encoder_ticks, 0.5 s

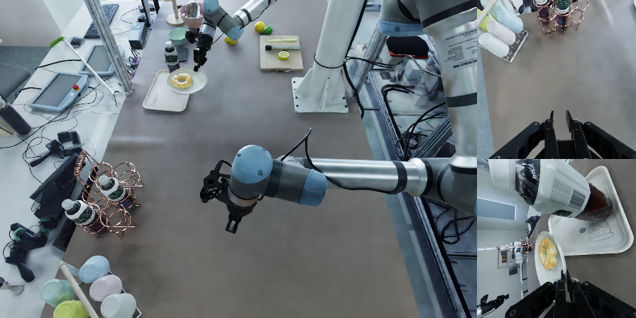R joints 43 -40 70 -203 245 -73, 629 -65 111, 28 76 -59, -21 -55 -81, 7. L joints -90 -72 -109 -102 -136 8, 396 801 253, 15 -2 -99, -29 -96 -3, 30. Camera 369 1117 1014, 3 -57 -82, -100 -3 -1
2536,1595,2842,-260,4835,1220,7,1019,1230,808,887,496,2135,30

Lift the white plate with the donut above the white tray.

2535,1597,2839,-259,4836,1220,0,1047,1206,822,859,522,2161,30
